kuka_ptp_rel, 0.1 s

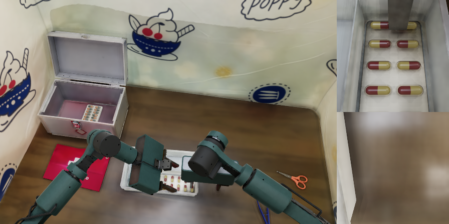R joints 142 -99 32 66 40 -101 -118, 428 -144 22, 0 1 -100, -7 -100 -1, 73. L joints 43 116 -65 -50 -41 77 58, 440 -46 49, -5 -71 -70, -100 6 1, 71. Camera 63 -44 924, 58 2 -82, 4 -100 0

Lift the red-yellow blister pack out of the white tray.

R: PTP_REL {A1 0.09, A2 -0.31, A3 -0.06, A4 -0.36, A5 -0.06, A6 0.12, A7 0.01}
R: GRIP(73.7)
L: GRIP(70.9)
